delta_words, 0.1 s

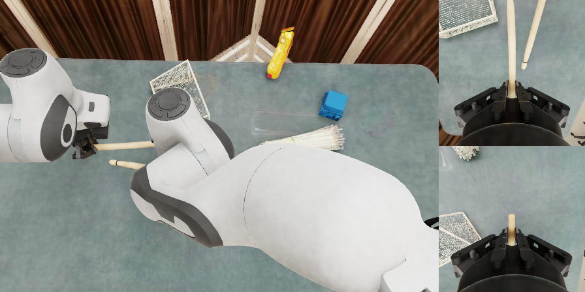R -76 766 244, -1 100 -3, -15 -3 -99, 15. L -304 738 303, -3 100 -1, 6 -1 -100, 15. Camera 852, 2 92 38, 100 -2 0

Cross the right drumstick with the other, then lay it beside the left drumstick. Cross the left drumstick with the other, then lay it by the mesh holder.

R left 2 down 31 away 7 tipaway 1 ccw 4 close 15 L right 8 down 44 away 15 tipaway 1 cw 4 tipright 1 close 15
